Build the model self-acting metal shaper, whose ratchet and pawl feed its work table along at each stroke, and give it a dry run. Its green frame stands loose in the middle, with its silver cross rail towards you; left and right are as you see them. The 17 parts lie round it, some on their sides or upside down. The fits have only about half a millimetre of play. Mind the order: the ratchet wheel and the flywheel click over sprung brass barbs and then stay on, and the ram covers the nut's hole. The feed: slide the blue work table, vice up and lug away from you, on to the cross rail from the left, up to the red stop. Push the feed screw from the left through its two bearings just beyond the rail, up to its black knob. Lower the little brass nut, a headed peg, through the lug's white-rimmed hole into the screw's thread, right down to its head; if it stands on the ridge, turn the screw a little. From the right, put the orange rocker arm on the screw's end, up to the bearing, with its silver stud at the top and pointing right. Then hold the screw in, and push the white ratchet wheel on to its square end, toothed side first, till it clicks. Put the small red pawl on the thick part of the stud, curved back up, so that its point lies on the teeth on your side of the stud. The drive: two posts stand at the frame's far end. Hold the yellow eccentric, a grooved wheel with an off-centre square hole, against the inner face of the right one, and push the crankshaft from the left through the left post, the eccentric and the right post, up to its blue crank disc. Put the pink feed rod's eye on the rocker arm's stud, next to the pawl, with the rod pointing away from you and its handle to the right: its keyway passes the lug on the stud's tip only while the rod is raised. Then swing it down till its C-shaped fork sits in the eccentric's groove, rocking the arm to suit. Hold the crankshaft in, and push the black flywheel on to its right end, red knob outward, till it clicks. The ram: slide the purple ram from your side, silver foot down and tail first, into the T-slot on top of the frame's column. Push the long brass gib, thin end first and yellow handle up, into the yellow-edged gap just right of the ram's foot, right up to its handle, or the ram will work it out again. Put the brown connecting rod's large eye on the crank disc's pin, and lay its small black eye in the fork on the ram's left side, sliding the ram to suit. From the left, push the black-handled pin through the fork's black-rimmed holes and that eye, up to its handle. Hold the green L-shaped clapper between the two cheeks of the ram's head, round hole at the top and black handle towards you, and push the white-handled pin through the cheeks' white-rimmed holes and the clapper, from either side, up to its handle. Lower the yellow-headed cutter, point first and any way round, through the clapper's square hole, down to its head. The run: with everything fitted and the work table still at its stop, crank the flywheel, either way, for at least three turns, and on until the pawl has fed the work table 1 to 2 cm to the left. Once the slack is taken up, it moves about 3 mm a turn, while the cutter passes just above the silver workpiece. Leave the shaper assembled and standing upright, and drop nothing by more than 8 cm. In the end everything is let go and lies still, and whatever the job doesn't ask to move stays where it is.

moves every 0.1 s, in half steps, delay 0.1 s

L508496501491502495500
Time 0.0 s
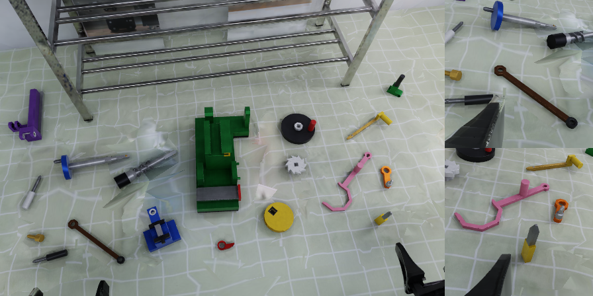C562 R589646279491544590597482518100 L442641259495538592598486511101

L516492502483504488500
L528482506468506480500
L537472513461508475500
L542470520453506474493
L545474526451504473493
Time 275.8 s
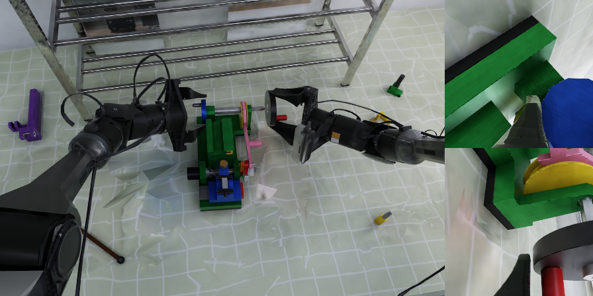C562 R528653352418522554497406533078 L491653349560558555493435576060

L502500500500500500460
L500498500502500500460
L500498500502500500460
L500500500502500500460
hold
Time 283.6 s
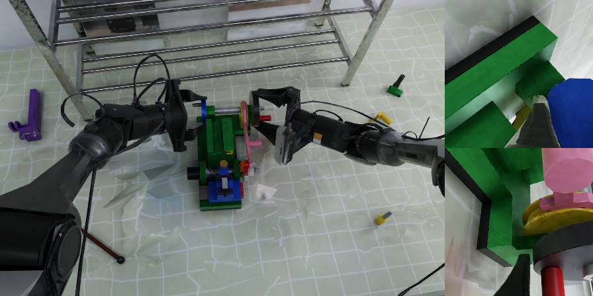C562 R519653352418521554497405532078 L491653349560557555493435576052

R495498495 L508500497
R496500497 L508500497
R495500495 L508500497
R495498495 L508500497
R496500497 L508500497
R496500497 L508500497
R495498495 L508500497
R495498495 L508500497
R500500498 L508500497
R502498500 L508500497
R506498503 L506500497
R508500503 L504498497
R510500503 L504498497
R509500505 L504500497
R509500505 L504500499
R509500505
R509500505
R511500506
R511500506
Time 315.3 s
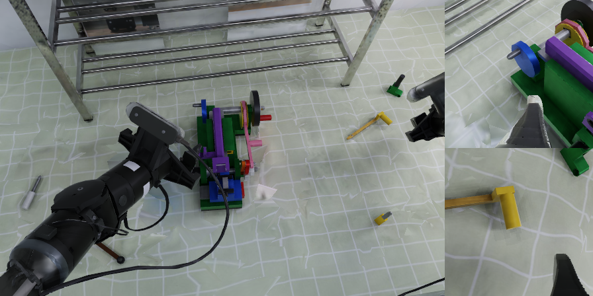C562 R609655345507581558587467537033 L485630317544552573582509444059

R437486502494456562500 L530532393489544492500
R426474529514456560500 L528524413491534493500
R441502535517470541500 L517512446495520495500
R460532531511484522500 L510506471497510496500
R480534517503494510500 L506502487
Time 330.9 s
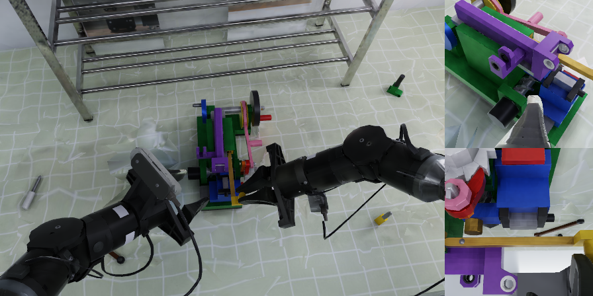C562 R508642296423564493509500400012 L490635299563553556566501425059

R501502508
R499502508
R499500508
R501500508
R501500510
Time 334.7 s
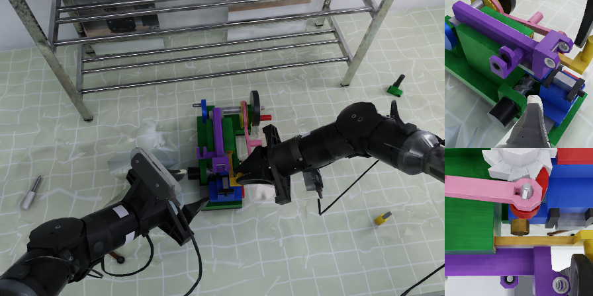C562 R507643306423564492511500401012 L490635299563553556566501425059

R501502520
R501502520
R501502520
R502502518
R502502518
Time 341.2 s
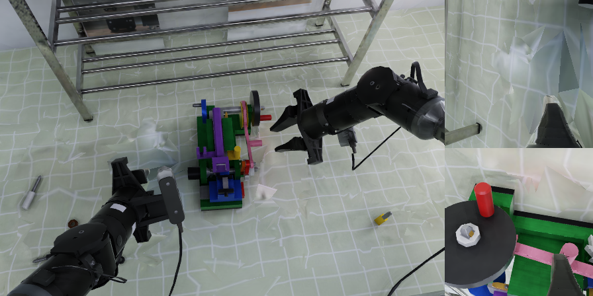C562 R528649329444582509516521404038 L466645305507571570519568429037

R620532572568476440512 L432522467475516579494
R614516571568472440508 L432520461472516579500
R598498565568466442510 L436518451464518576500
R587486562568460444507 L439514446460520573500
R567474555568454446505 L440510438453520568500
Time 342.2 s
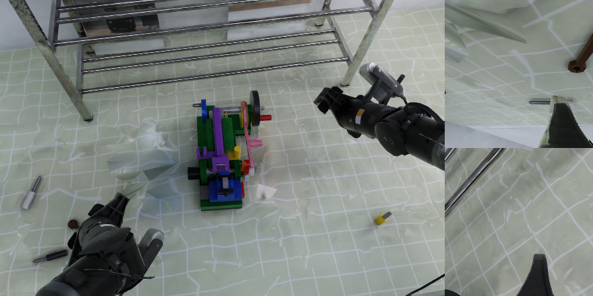C562 R557651351481572567582549471060 L442653286450578539449510415030

R467454492556430459500 L476540495489504511500
R456456478555428463500 L488520500495502505500
R443462458551424466500 L494508499
R435466443548420470500 L496506497
R428474420546418474500 L496506497
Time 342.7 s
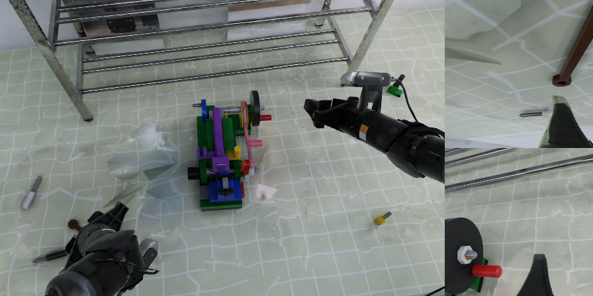C562 R549645347461553575592527529060 L439658285447577535446502416030

R426480404543416477500 L496506497
R430488388537418483500 L496504497
R437490381532420486500 L496502497
R453492395525434491500
R467494411519448494500
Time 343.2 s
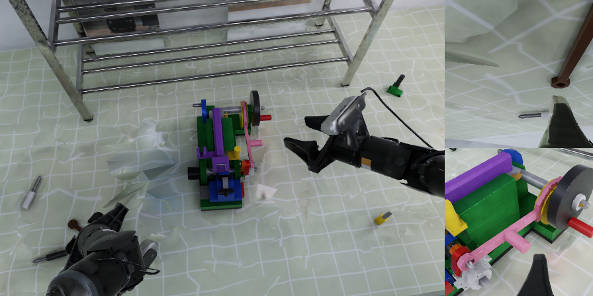C562 R535643328429544555562503578060 L438659285447577535446501416030

R485494446512470498500
R496494471506486499500
R502492486504494501500
R503492492
R503492492
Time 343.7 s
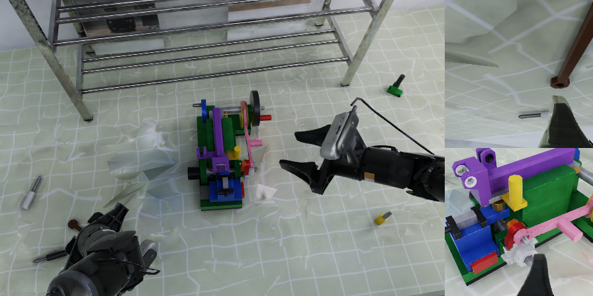C562 R532643320421543544548498588060 L438659285447577535446500416030

R503492492
R503494494
R501498496
hold
hold
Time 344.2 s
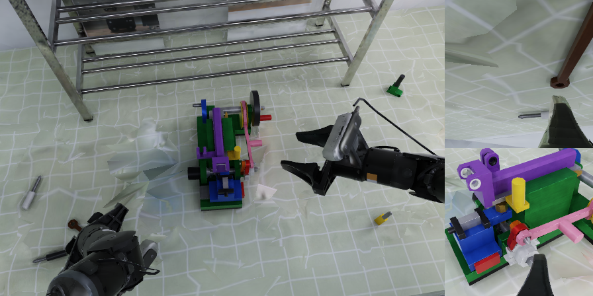C562 R532642319420542544547498588060 L438659285446577535446500416030

hold
hold
L494516503500500500495
L489528507500500500495
L491534509
L494532511
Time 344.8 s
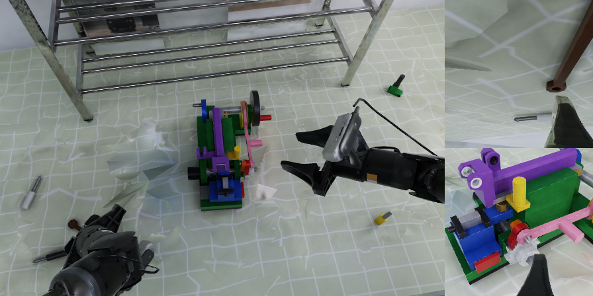C562 R532642319420542544547497588060 L436661285445576533447499415026

L501522508
L501518508
L501516508
L499518508
L499518508
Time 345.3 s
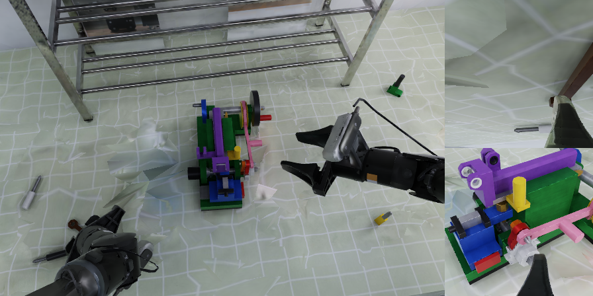C562 R532642319420542544547497588060 L435665286445576534447499415026

L501514506
L503512506
L503512506
L503510504
L503506504
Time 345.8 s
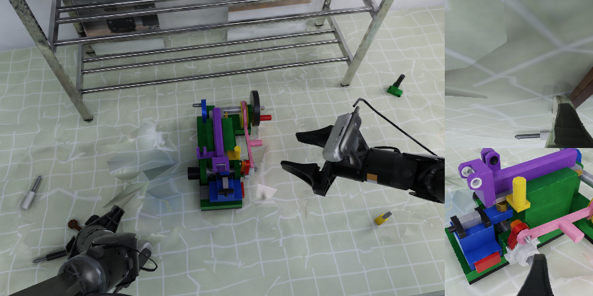C562 R532642319420542544547497588060 L434668287445576534447499415026

L506504503
L506504503
L506504501
L506504501
L506502501
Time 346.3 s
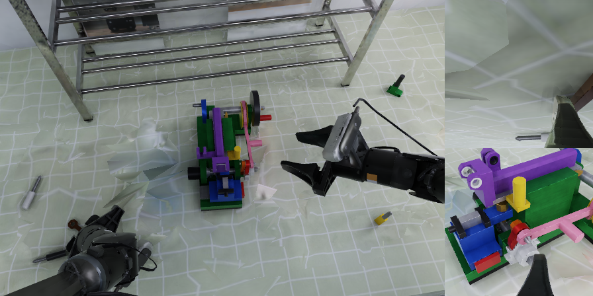C562 R532642319420542544547497588060 L434668287445577534447500415026

L504502501
L504502501
L504502501
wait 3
L502502500500500500475
L502500500500500500475
L498502498500498500489
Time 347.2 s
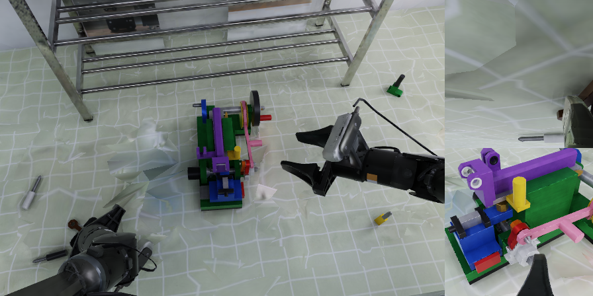C562 R532642319420542544547497588060 L434668288446577535446501416010

L496502497500498502494
L496500497500498502494
L496500497500498502494
L496500497
L496500497
L496500497
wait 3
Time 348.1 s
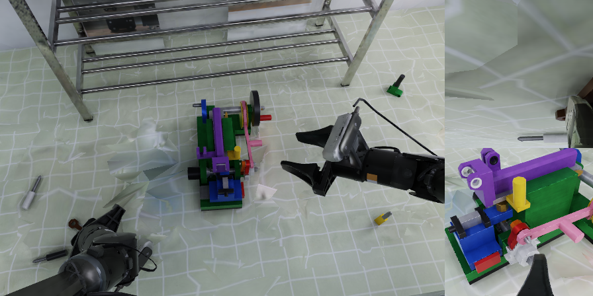C562 R532642319420542544547497588060 L434668288446577535447501415007

L500476502
L499450504500500500494
L531440544513506477494
L563436591530512457494
L589450625540518441494
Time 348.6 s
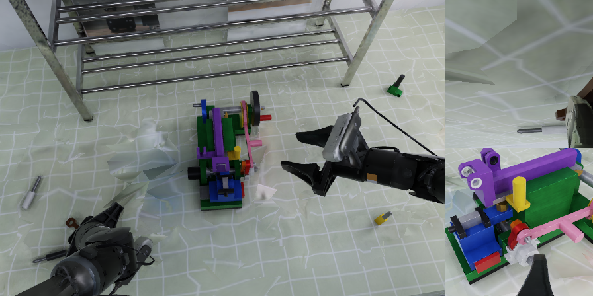C562 R532642319420542544547497588060 L436664289449579535447503415007

L603460639545522433494
L609462641544524429494
L611460640544524427494
L609450635542526423494
L610440631543526421494
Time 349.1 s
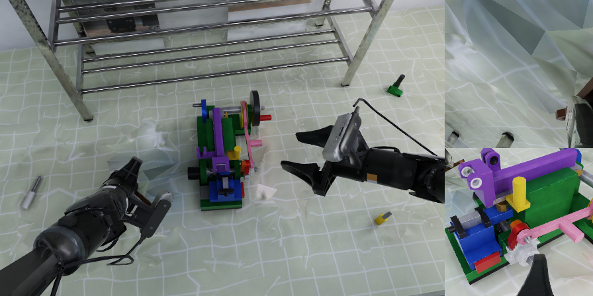C562 R532642319420542544547497588060 L454661314492581558449547428007

L601428620541530419494
L595420609539532418494
L581412587535536420494
L569408574533536420494
L556408552530536423494
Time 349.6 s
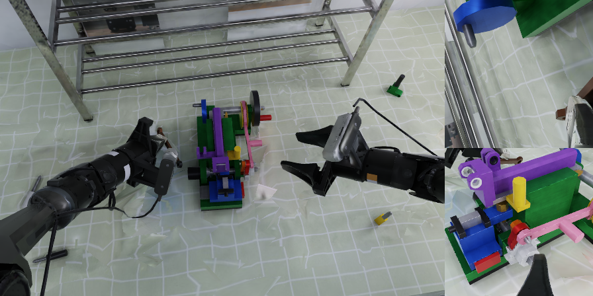C562 R532642319420542544547497588060 L472654335542557570475582448007

L548412536528536425494
L552432521523528447494
L559450512519520466494
L543460508514510484494
L529458508513506492494
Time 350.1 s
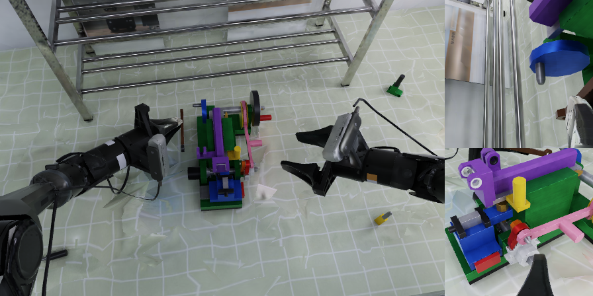C562 R532642319420542544547497588060 L480648340570530565501591458007

L515456508513502494494
L507454509513502494494
L507456509513502496494
L509456507513502496494
L507462507511502495494
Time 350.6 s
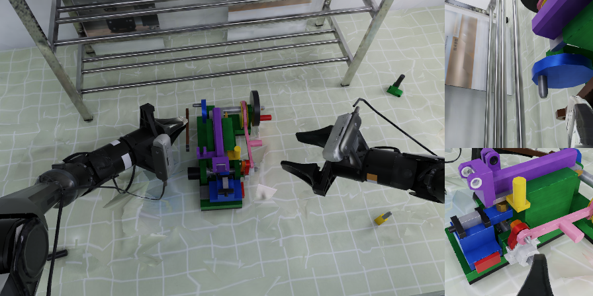C562 R532642319420542544547497588060 L482647340571528565502591459007

L505470505508502497494
L502480502
L500492500
hold
hold
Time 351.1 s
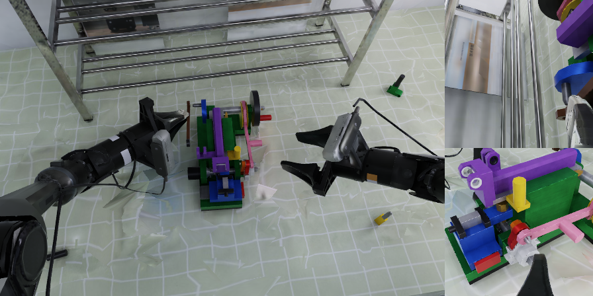C562 R532642319420542544547497588060 L483643341572524566504593463007

hold
L502502500
L504502499502500498494
L506502499
L506504499
L506508499
L506510497
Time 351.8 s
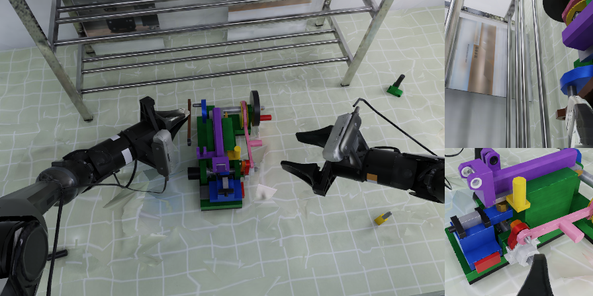C562 R532642319420542544547497588060 L484642341572522566504594465007

L506510497
L506510499
L506512499
L508512497
L508512497
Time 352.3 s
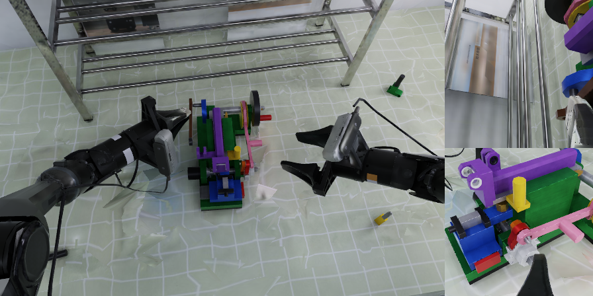C562 R532642319420542544547497588060 L484642342572521566504594465007

L510512497
L513512496
L517512496
L519512496
L523512495
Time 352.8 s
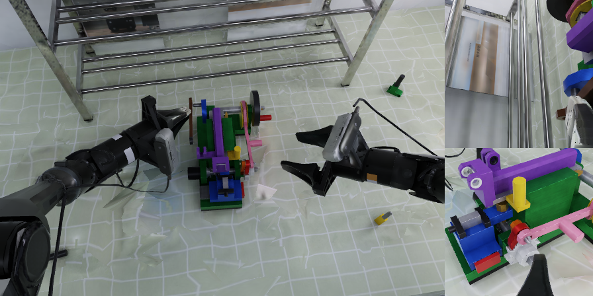C562 R532642319420542544547497588060 L485642342571521567505594465007

L525512493
L527512493
L529510492
L531510492
L532510490498506500494
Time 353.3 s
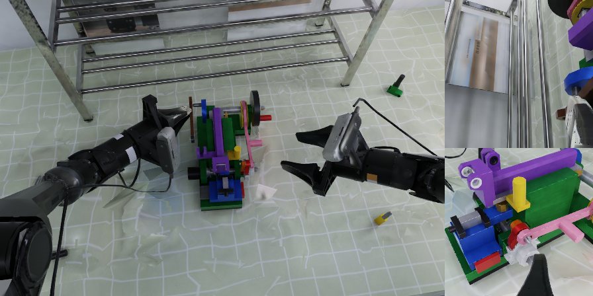C562 R532642319420542544547497588060 L485642343570522568505593465007

L532510490498506500494
L532510488498508500494
L532508488498508500494
L532508488498508500494
L532508486498508500494
L500500500500500500494
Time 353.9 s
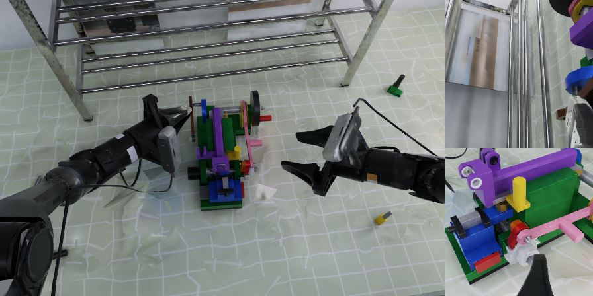C562 R532642319420542544547497588060 L485642343569522569506593465007

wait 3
L496502499
L488504500
L488506496
L487508494498502498494
L487510492498504498494
L485514492
L485516490496504499494
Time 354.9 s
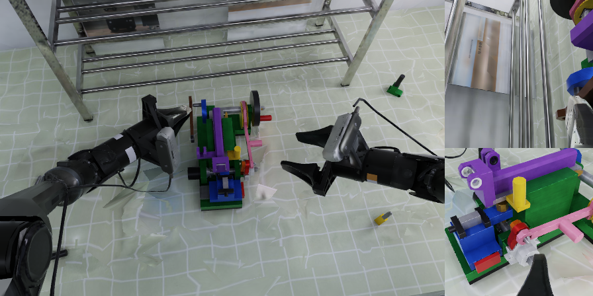C562 R532642319420542544547497588060 L485642343570520568506594466007

L485518490496504499494
L491518493494504499494
L495518493
L494516497
L494514499
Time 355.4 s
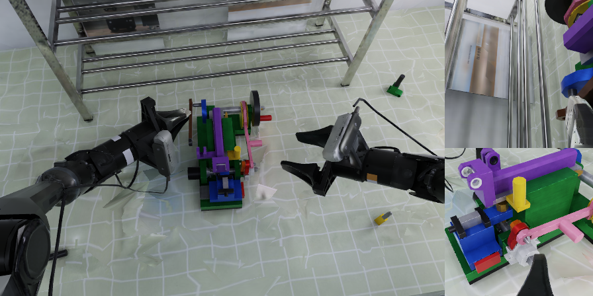C562 R532642319420542544547497588060 L484642342572520566505594466007

L494514499
L494514499
L494512499
L494512499
L494510499
L496508499
L494504501
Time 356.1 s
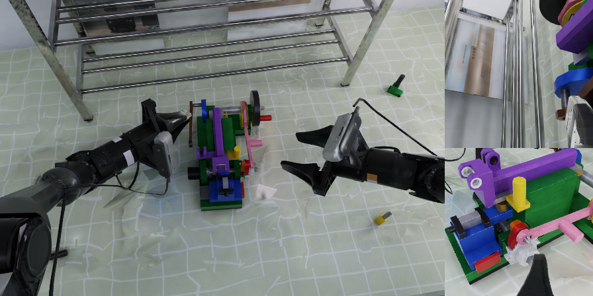C562 R532642319420542544547497588060 L485644341573521565506593464007

L494500501
L496500501
hold
L500498500502498502494
hold
L502498500
hold
L500498502
L502498502
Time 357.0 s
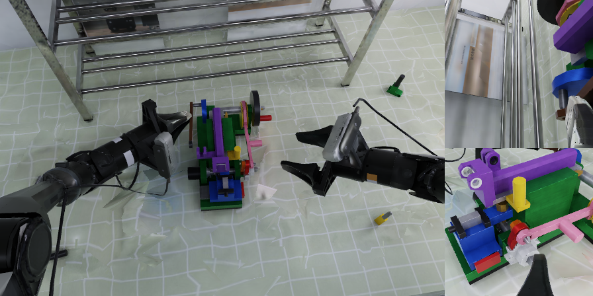C562 R532642319420542544547497588060 L485644341573522565505593464008

L502498502
L504496503
L506496501
L506496501
L508496501
L510496501
L508496501
L508498499
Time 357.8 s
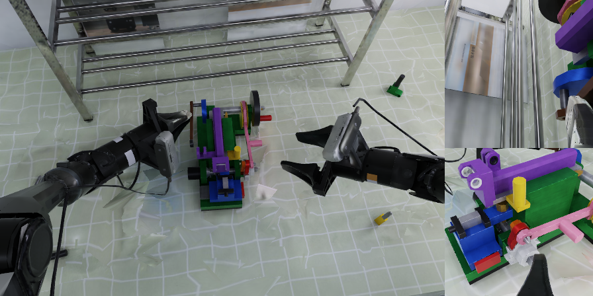C562 R532642319420542544547497588060 L485644341572521566506593464008

L508498499
L506498499
L506498501
hold
hold
hold
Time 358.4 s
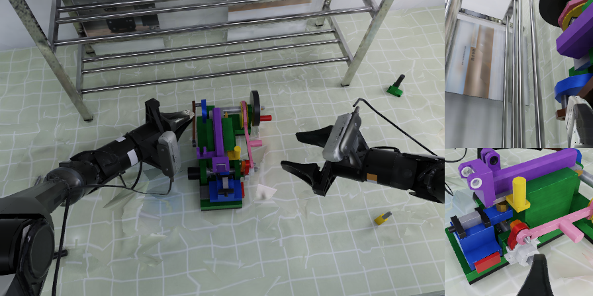C562 R532642319420542544547497588060 L486644341572522566505593464008

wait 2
L502498500
L506498499
L508498499
L510498499
L510498501
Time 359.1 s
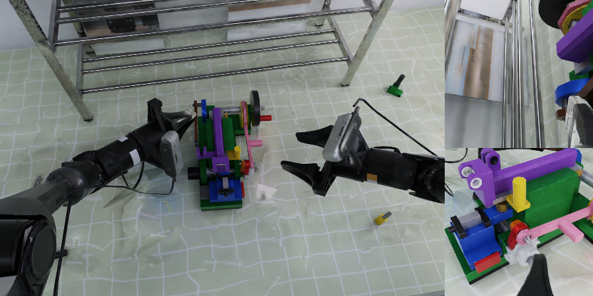C562 R532642319420542544547497588060 L487644342572522566504593464008

L508498501
L506498501
L506498501
L504498501
hold
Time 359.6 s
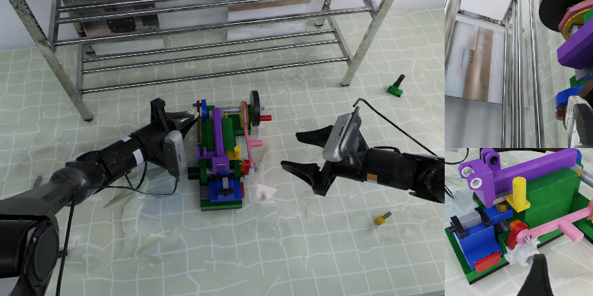C562 R532642319420542544547497588060 L488644342572522566505593464008

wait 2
L504500501502500498494
L506500499504500499494
L504500499506500499494
L502502498506502499494
hold
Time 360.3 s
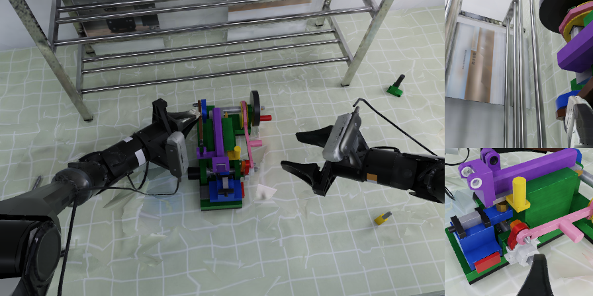C562 R532642319420542544547497588060 L489644342571521567504594466008

L500502498504502497494
hold
hold
hold
hold
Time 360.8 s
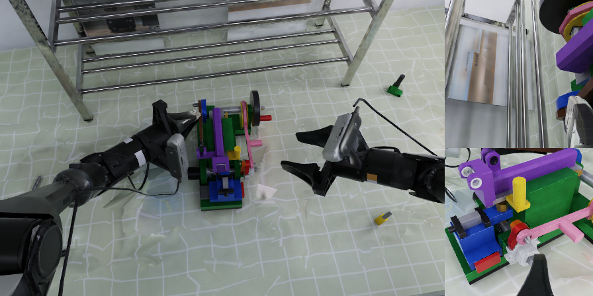C562 R532642319420542544547497588060 L489644342572520567504595468008

hold
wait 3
L498500500
L496500499500498502494
L496500501
L496502499502498502494
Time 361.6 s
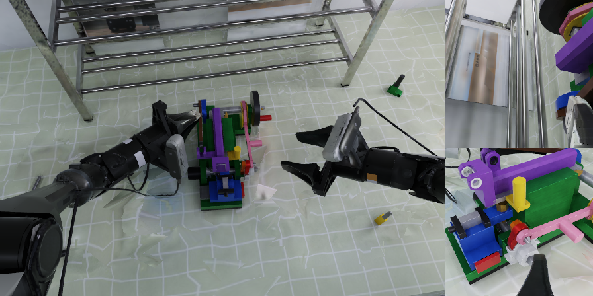C562 R532642319420542544547497588060 L489644341572519567505595468008

hold
L496500501502500500494
L498500502
L500500500502502500494
L502502500504500503494
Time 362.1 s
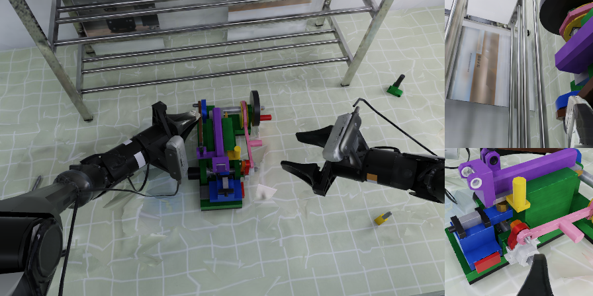C562 R532642319420542544547497588060 L489644341572518567505595469008

L504500501
L502500500
L500502500502498498494
L498502502
L498502502502500498494
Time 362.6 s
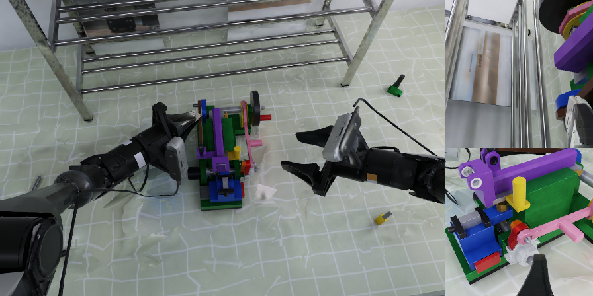C562 R532642319420542544547497588060 L489644341572518567504596471008

L498502502504500501494
hold
L500502500504500501494
L502502500504500501494
L500502500506500501494
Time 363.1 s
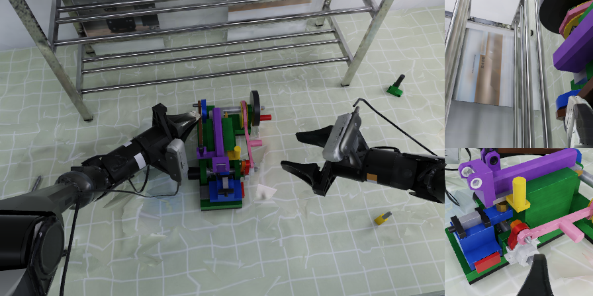C562 R532642319420542544547497588060 L489644341572516568504596473008

L500502500
L500502500506500499494
L500502498506500499494
L500502500508498501494
L500502500506498501494
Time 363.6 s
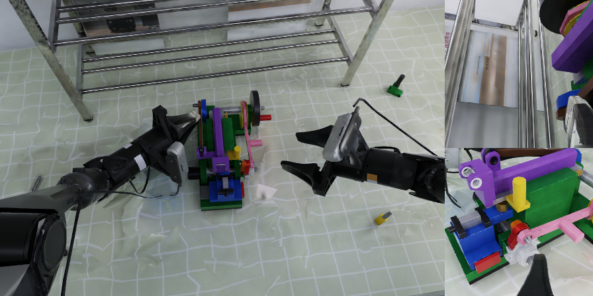C562 R532642319420542544547497588060 L489645341572513568504597477008

hold
hold
hold
hold
L500500500500500500517
L500500500500500500517
